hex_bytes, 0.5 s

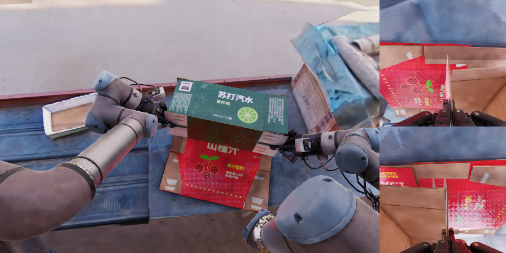R 317 849 382, -73 64 23, -28 1 -96, 3. L -70 841 475, 70 70 -12, 19 -1 98, 3. Camera 995, 0 87 48, 100 0 0

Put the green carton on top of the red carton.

8B27D180D8197EF814FF381D8698B4823800825FFF
